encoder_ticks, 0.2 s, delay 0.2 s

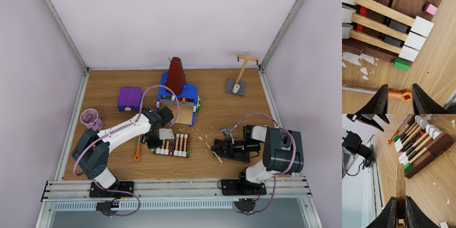R joints -11 90 30 -57 -70 -70, 163 -176 90, 3 95 -31, 67 -25 -70, 9. L joints -46 94 68 -66 0 29, 193 107 89, -3 2 -100, -97 -26 2, 24. Camera -146 26 968, 50 0 -87, -1 -100 -1
1924,3072,2388,1405,1253,1247,9,1529,3117,2820,1297,2049,2382,24

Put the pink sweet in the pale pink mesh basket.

1924,3072,2388,1405,1253,1247,0,1437,3188,2857,1345,2041,2449,24
